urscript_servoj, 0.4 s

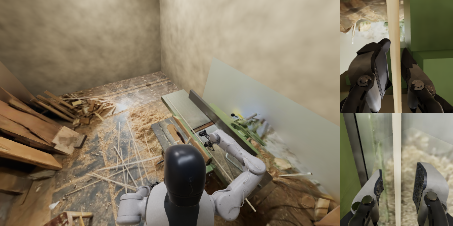R joints 27 -33 -28 -87 10 3 67, 492 -332 30, 19 8 -98, 42 -91 1, 37. L joints 80 -76 -57 -42 -68 25 -36, 275 88 -352, 37 -78 -50, 91 42 2, 10. Camera -103 67 1113, 69 -5 -72, -4 -100 2
servoj([0.4773, -0.5756, -0.4958, -1.5231, 0.1682, 0.0571, 1.1614]) # right
rq_move(177) # right
servoj([1.4014, -1.3181, -0.9896, -0.7366, -1.1891, 0.4395, -0.6363]) # left
rq_move(235) # left

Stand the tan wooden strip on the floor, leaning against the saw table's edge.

rq_move(175) # right
servoj([1.4022, -1.3184, -0.9908, -0.7412, -1.1903, 0.4403, -0.6346]) # left
rq_move(255) # left
